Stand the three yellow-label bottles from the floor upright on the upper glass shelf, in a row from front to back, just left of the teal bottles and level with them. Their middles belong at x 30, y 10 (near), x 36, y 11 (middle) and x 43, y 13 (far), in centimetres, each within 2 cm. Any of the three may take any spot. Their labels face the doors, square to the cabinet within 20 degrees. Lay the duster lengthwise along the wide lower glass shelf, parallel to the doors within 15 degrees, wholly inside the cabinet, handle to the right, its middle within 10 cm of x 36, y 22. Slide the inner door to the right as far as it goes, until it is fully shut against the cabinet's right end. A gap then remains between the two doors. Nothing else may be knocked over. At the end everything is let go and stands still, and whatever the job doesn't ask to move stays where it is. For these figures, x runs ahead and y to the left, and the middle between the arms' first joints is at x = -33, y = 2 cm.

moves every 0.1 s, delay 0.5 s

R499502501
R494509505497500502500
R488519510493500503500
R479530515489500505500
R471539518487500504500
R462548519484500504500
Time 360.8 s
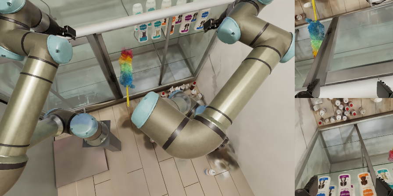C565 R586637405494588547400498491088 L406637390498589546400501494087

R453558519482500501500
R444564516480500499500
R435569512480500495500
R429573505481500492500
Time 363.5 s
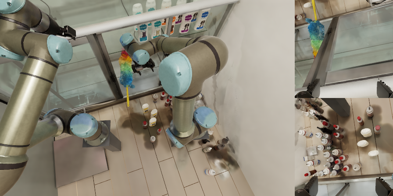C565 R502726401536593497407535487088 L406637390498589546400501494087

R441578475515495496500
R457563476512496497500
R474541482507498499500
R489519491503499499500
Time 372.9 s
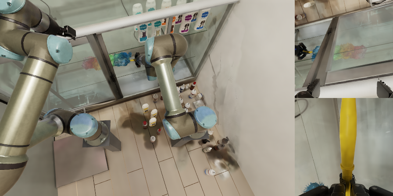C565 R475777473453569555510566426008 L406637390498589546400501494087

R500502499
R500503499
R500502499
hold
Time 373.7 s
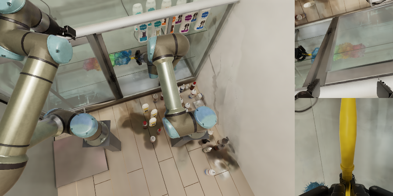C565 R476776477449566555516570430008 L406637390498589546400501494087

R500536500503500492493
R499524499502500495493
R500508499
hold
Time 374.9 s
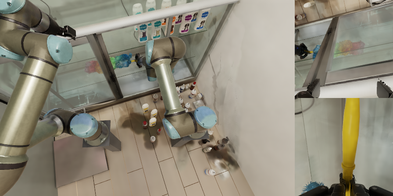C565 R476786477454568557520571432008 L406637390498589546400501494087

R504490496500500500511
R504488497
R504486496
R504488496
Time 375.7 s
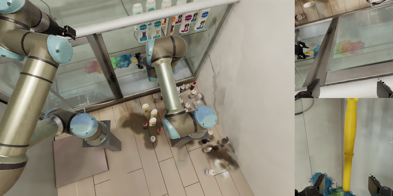C565 R478783474454568556520570432069 L406637390498589546400501494087

R500497502
R500497501
R500497501
R500497501
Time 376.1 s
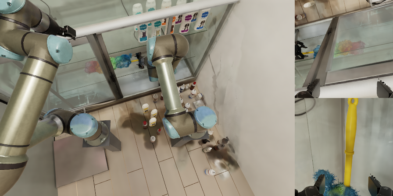C565 R479779472454568556520570432069 L406637390498589546400501494087

R500497501
R500498501
hold
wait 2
R502500484497501497500
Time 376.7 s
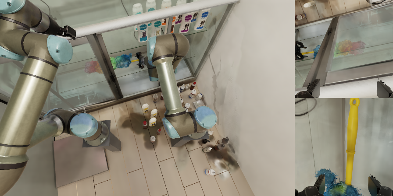C565 R480778472454568557520570432069 L406637390498589546400501494087

R509500445491502490500
R517498406486502483500
R519496408488501484500
R511497450494500491500
R503499486
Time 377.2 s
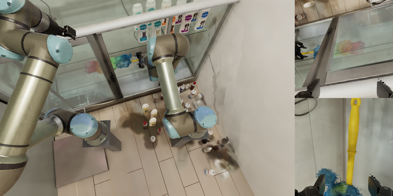C565 R480778472454568557520570432069 L406637390498589546400501494087

hold
hold
hold
R500518491496501499500
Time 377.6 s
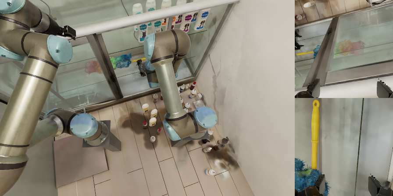C565 R486777445468582547530556423069 L406637390498589546400501494087

R503563469487504495500
R510619436475507490500
R509595447480506492500
R517606429477507489500
R526612412475508486500
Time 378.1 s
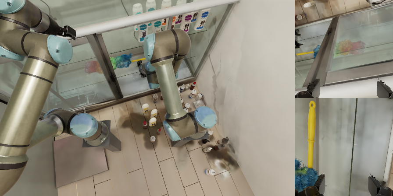C565 R486777443469583546530555422069 L406637390498589546400501494087

R523599421479506487500
R524574431484505489500
R519549451489503492500
R516541458490503493500
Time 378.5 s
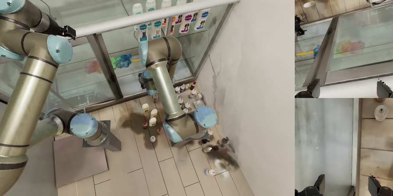C565 R490810425481594527528531409069 L406637390498589546400501494087

R505511488497500498500
R500501498
hold
hold
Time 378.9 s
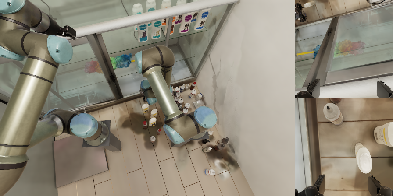C565 R499844396498600502524503403069 L406637390498589546400501494087

hold
hold
hold
hold
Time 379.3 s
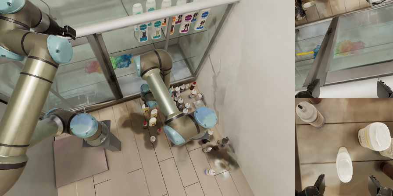C565 R500847394500600500524500403069 L406637390498589546400501494087

R500517501500498500500
R499553504500492500500
R499585504500486500500
R501580500500487500500
R502543497500493500500
R501512499
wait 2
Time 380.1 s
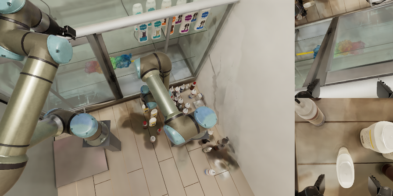C565 R500862395500600500532500405069 L406637390498589546400501494087

hold
R500500501500500500460
R500500501500499500460
R500500501500499500460
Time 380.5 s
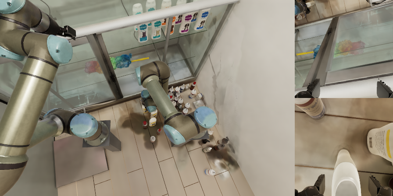C565 R500873394500600500538500407069 L406637390498589546400501494087

R500499500500500500460
R500493500500500500460
R500488500500500500461
R499489501500500500461
R499494502
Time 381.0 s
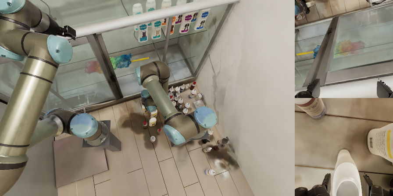C565 R500873394500600500538500408046 L406637390498589546400501494087

R499498502
R499499502
R499499502
R499499502
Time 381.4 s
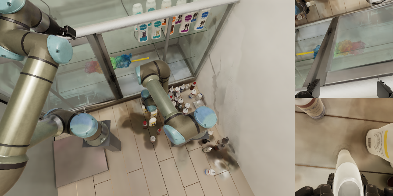C565 R501871393500600499538499408040 L406637390498589546400501494087

hold
hold
hold
hold
R501489502499499501490
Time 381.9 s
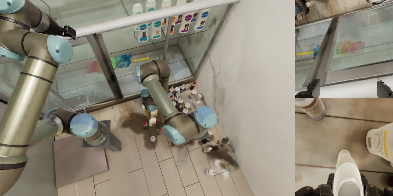C565 R500870394500600499538499407040 L406637390498589546400501494087

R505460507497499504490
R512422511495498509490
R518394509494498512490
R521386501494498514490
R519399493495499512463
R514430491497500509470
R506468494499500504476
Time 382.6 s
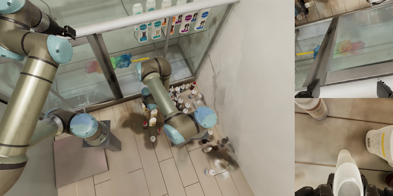C565 R501862395497600497539498408040 L406637390498589546400501494087

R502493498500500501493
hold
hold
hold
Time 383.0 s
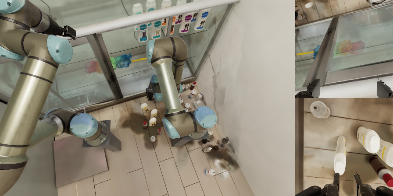C565 R508824396482598490541498409016 L406637390498589546400501494087

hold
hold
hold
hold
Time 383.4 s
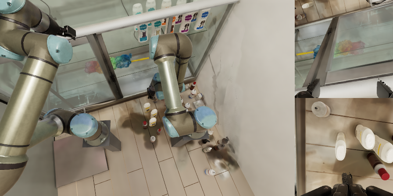C565 R509819395480597490541499409001 L406637390498589546400501494087

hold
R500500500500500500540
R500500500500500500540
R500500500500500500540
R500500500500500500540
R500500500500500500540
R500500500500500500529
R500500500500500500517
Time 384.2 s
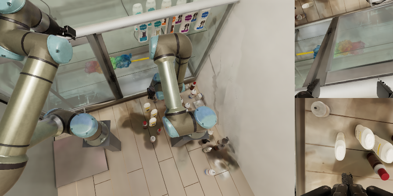C565 R509819395480597490541499409015 L406637390498589546400501494087

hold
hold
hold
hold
